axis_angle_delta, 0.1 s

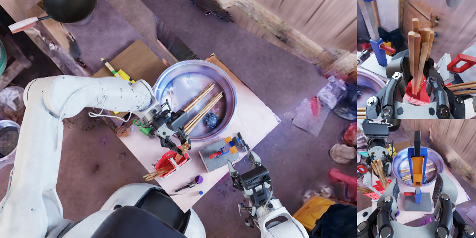R 397 -113 324, 56 79 -26, 82 -58 0, 62. L 346 41 214, -29 -94 -16, -94 25 22, 18. Camera 236 -1 1176, 19 12 -97, 51 -86 0

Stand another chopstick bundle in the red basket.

right position: 0.0 0.0 0.0; rotation: -0.32 0.85 -0.41 0.1; gripper: 6.3
left position: -0.2 -0.1 -1.4; rotation: -0.90 -0.13 -0.41 0.2; gripper: 0.0
